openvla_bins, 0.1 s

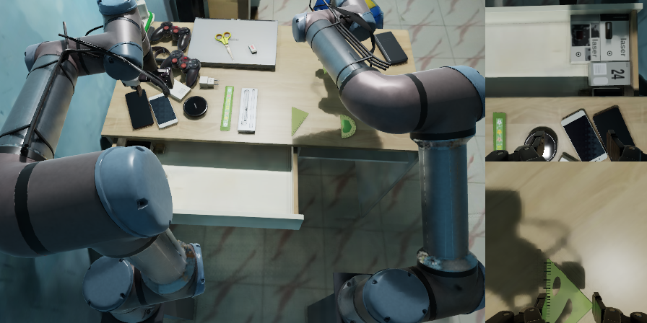R 308 -364 1234, 2 45 89, -72 -61 33, 53. L -257 -197 984, 2 45 89, -100 -6 5, 72. Camera 997, -2 -45 -89

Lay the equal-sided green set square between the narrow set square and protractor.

127 138 122 128 138 148 37 128 128 128 128 128 128 211
